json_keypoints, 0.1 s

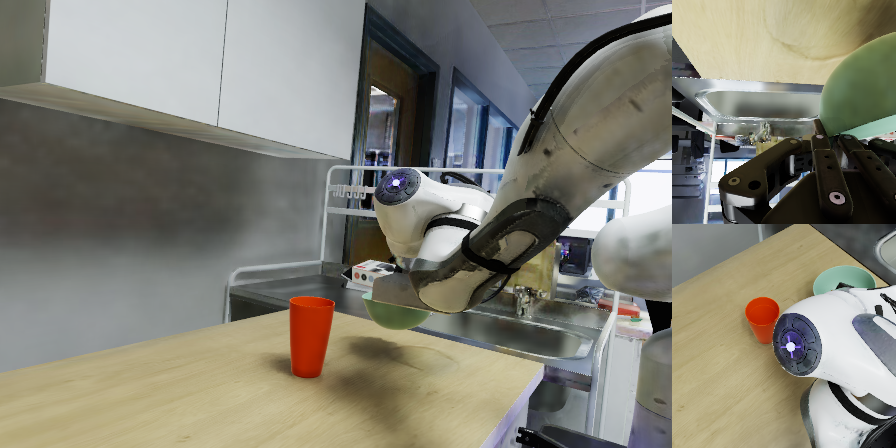R 397 -120 145, 12 -81 -57, 99 13 2, 7. Camera 81 736 307, 55 -84 -4, -83 -55 8
{"arm": {"points": [383.4, -21.9, 213.7, 384.2, -121.2, 145.0, 410.6, -117.9, 145.7]}}

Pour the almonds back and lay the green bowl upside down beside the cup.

{"arm": {"points": [384.5, -2.9, 246.2, 392.9, -105.3, 183.5, 411.9, -100.0, 180.5]}}
